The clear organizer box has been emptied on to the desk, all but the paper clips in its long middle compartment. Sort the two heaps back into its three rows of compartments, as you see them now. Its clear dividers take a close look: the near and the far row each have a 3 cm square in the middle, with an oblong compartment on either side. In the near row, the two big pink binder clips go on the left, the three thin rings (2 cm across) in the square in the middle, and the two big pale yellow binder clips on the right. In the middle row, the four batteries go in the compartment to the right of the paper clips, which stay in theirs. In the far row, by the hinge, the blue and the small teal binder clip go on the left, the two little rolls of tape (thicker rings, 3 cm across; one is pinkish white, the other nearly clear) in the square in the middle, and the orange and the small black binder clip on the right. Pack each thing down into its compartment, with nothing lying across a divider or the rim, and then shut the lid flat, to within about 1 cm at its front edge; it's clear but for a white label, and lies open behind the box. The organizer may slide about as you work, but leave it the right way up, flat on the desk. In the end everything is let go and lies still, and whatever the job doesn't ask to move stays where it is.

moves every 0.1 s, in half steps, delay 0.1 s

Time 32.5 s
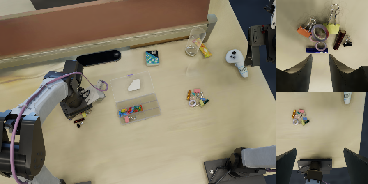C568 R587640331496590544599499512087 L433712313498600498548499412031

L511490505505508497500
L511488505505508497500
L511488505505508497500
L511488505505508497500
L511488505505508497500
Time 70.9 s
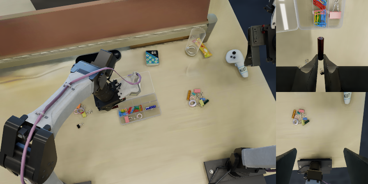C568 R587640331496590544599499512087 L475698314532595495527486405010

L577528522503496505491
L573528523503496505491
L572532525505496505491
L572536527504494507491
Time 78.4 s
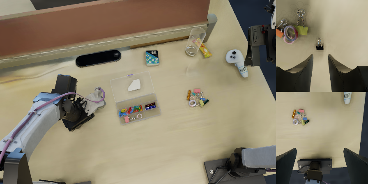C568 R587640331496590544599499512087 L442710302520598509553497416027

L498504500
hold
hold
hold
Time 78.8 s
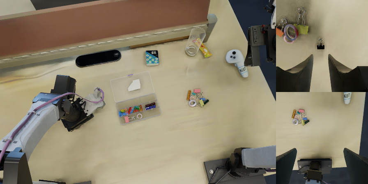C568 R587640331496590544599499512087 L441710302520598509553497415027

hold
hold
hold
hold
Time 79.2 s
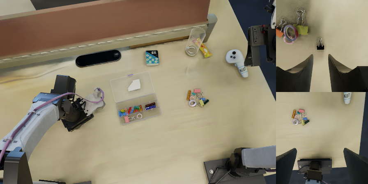C568 R587640331496590544599499512087 L441710302520597509553497415027

hold
L500506500
L499514498
L499524498500498500500
L499530498
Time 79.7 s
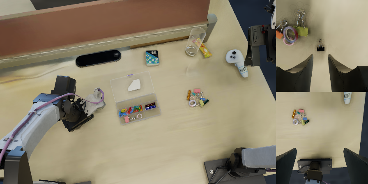C568 R587640331496590544599499512087 L441712302521597510553497415027

L499528498
L499524496498496500500
L500514500
L500506502
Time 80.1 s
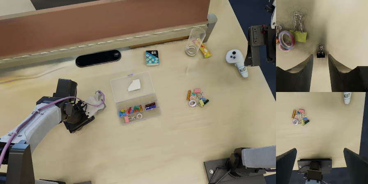C568 R587640331496590544599499512087 L441716302521597510553497415027

hold
hold
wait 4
L500500502500496500480
L500500502500496500480
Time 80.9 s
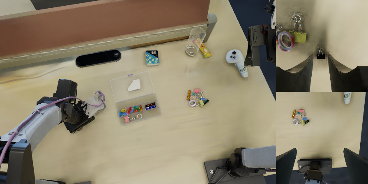C568 R587640331496590544599499512087 L441717302521597510553497415023

L500500500498498500489
L500500498498498500495
L500500500498498500495
L500500500498498500494
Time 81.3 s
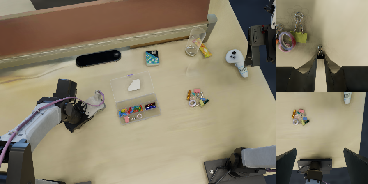C568 R587640331496590544599499512087 L441717302521597510553497415014

L502496500
L500494500
L501488502
L501480504
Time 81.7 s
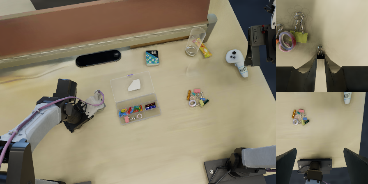C568 R587640331496590544599499512087 L441717302521597510554497416014

L501468506
L503454515506500501490
L503434523510500500490
L502416527515502499490
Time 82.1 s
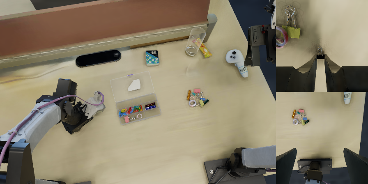C568 R587640331496590544599499512087 L441715299520598504555492417014

L503414531516502500490
L503422531518502500490
L502444527516502500490
L501460521515502499490
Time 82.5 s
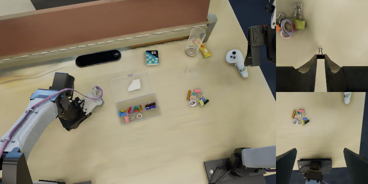C568 R587640331496590544599499512087 L441707300521598504555492417014

L502468519513502499490
L502468519513502499490
L501468521513502499490
L501468521515502499490
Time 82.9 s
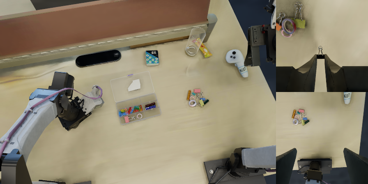C568 R587640331496590544599499512087 L441706301521598505555493417014

L502474517512502501490
L500486508506502501490
L499496504
L500500500
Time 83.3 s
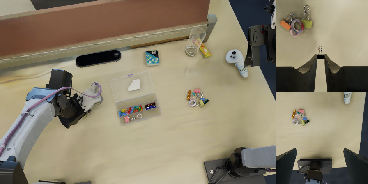C568 R587640331496590544599499512087 L441702303521597510555497416014

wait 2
L509500504502504500490
L519498508502506500490
L543496516504510501490
L562496523504512499490
L576502528502510500490
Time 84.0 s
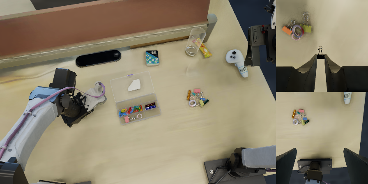C568 R587640331496590544599499512087 L446700304522597511550498414014

L577508530502506500490
L569512529500504500490
L567512528500502502490
L571512531501502502490
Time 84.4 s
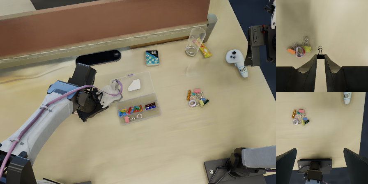C568 R587640331496590544599499512087 L458699309524596512543500410014

L571514531501502502490
L571514531502502500490
L572516533501502502490
L571518531501502502490
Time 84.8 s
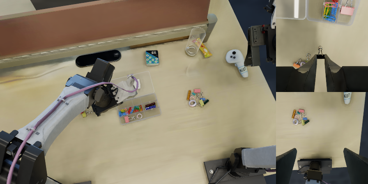C568 R587640331496590544599499512087 L471699314526596513538502408014

L573520530501502502490
L573522531501502502490
L571522531502504500490
L571526531502504500490
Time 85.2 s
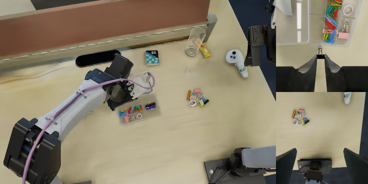C568 R587640331496590544599499512087 L484700319527595513534503406014

L575528532501504502490
L571528529501504502490
L564534525501504502490
L551536520501502502490
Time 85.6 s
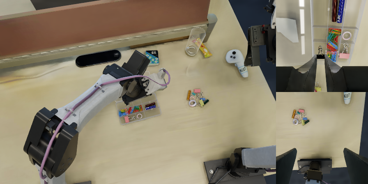C568 R587640331496590544599499512087 L496701325529595514529505404014

L541538518500502502490
L536536515499502504490
L528534511
L521536507499500504490
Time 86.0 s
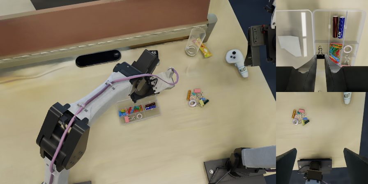C568 R587640331496590544599499512087 L503703328530594514526506404014

L512540503499500504490
L507542504
L506544501499500504490
L505548497
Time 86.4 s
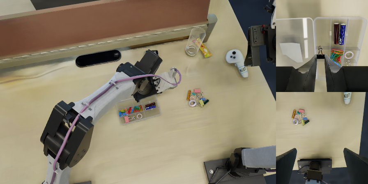C568 R587640331496590544599499512087 L505705329531594515526507404014

L502552492497502505490
L498550489494502507490
L493548486494500509490
L492548484492500508490
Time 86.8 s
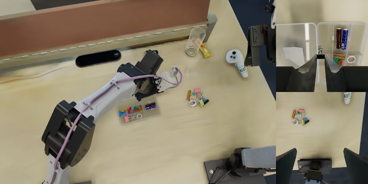C568 R587640331496590544599499512087 L507705330533593517525509404014

L492546484494500509490
L492546484494500509490
L492546484494500509490
L491540486494500509490
L494524492497500505490
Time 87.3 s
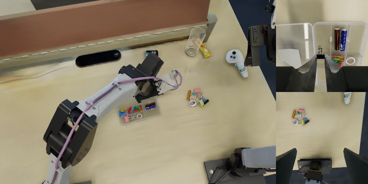C568 R587640331496590544599499512087 L506709329531594515525507403014

L497508497
hold
hold
hold
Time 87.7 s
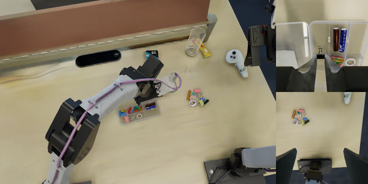C568 R587640331496590544599499512087 L506711328529595514525507403014

hold
L502498500500500500514
L502498500500500500510
L501498502500500500507
L501498502
hold
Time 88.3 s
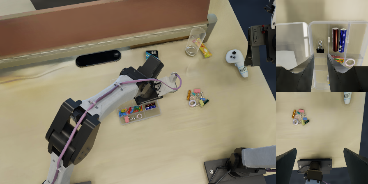C568 R587640331496590544599499512087 L506711328529595514524507403024

hold
L500494502
L500490502
L501486502
L503478505
L497468505500498498500
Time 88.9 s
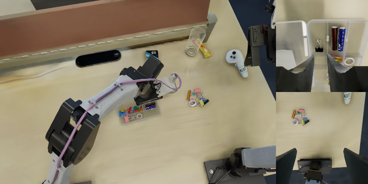C568 R587640331496590544599499512087 L505712327528595513524506403024

L494456507
L468452505500494498500
L446442504501492496500
L451440507505494495500
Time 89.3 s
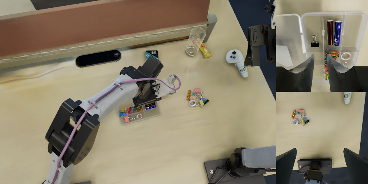C568 R587640331496590544599499512087 L502711325525596509525503403024

L436444501503494495500
L427460489
L414470482498498500500
L410472481499498498500
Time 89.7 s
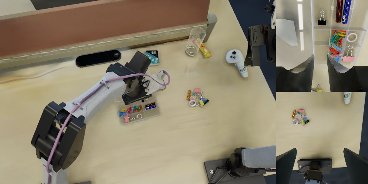C568 R587640331496590544599499512087 L492706325524597511530503405024

L414472482499498496500
L414474480497500495500
L416478480497500495500
L417482478497500495500
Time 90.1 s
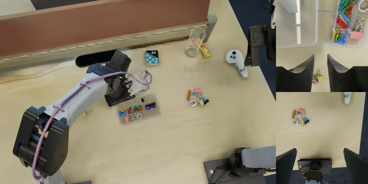C568 R587640331496590544599499512087 L476705323521597509534501406024

L417486476497500495500
L423490478
L435494481499502494500
L448496484499502494500
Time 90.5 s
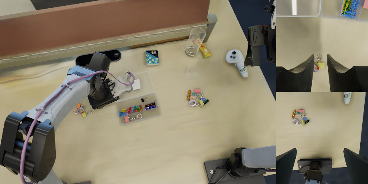C568 R587640331496590544599499512087 L462706320520598506537499407024

L460494486501502494500
L470492489501502494500
L481494493504502493500
L491498496504502493500
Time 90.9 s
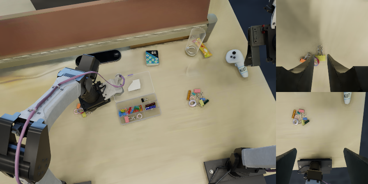C568 R587640331496590544599499512087 L455708318519598504538497407024

L495502497504502493500
L496502499504502493500
L497504497502500492500
L497508497501500494500
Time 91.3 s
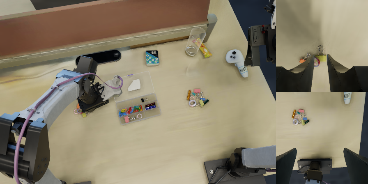C568 R587640331496590544599499512087 L454709318519598505538497407024

L497508495501500494500
L497504495499500494500
L497502495
L499500496499500494500
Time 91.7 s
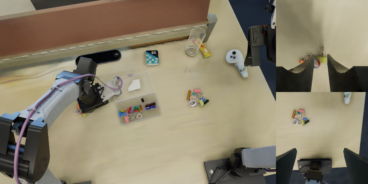C568 R587640331496590544599499512087 L454710318519598506538498407024

L499500496499502494500
L499500496499502494500
hold
L502496499
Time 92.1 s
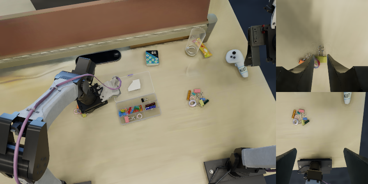C568 R587640331496590544599499512087 L453711317521598505538496407024

L502496500
L502494500
L500494502
L500494502
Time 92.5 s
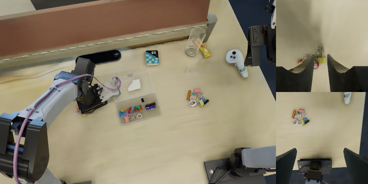C568 R587640331496590544599499512087 L453711317522597504537495407024

L500494502
L500494502
L500496502
hold
